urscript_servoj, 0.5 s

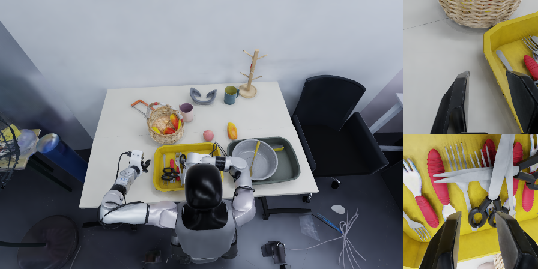R joints -86 -20 65 -2 -27 5 88, 262 56 91, 21 12 -97, 17 97 16, 28. L joints -51 112 -73 -14 -97 -3 -11, 306 272 120, 78 -25 -57, -29 -96 2, 33. Camera -191 19 1071, 55 -2 -83, -4 -100 0
servoj([-1.5042, -0.3478, 1.1265, -0.0321, -0.4705, 0.0805, 1.5441]) # right
rq_move(167) # right
servoj([-0.8910, 1.9600, -1.2742, -0.2401, -1.6898, -0.0439, -0.1960]) # left
rq_move(153) # left

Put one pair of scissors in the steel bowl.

servoj([-1.5961, -0.1873, 1.2575, 0.2958, -0.4004, -0.0275, 1.3934]) # right
rq_move(170) # right
rq_move(156) # left
